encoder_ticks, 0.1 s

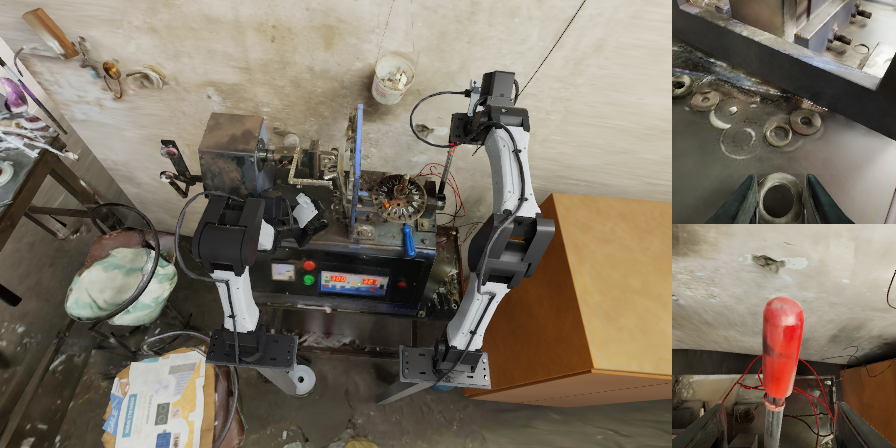R joints -2 114 116 -53 -1 -2, 521 -244 572, 62 0 -78, 0 -100 0, 54. L joints -2 108 32 33 46 33, 355 99 348, 49 -73 -48, -83 -56 2, 24. Camera -150 33 1266, 48 2 -88, 8 -100 2
2023,3346,3366,1442,2032,2030,54,2030,3280,2413,2422,2570,2422,24

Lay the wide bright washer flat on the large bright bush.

2023,3346,3366,1442,2032,2030,55,2054,3173,2296,2507,2535,2345,19
